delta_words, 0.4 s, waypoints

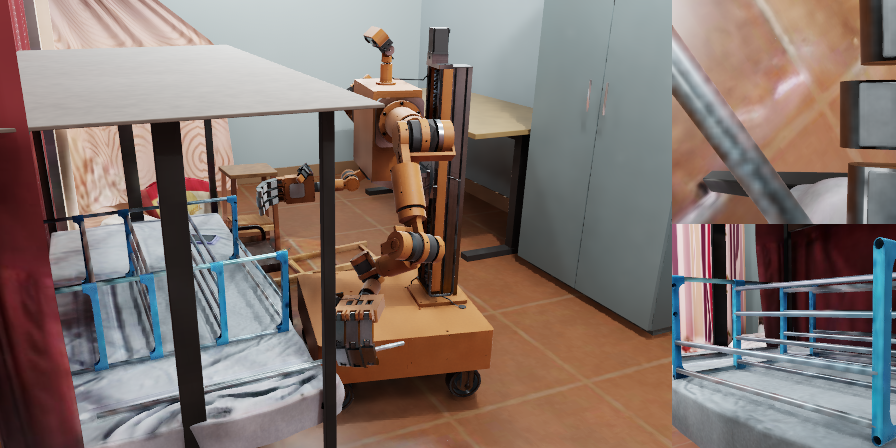R -179 748 2459, 23 -12 -97, 56 -80 23, 114, tips -130 -31 146, -226 -161 109, -204 -194 105, -175 -219 94. L 22 947 1531, 0 100 0, 54 0 -84, 35, tips -135 62 127, -130 103 125, -106 129 125, -83 154 110. Base. Camera 964, 0 34 94, 100 0 0

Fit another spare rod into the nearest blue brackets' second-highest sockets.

R right 0 close 1t499499500i501500500m500500500r501500500 L right 1 down 3 tipaway 0 close 2t500500500i500500500m500500500 B500500500
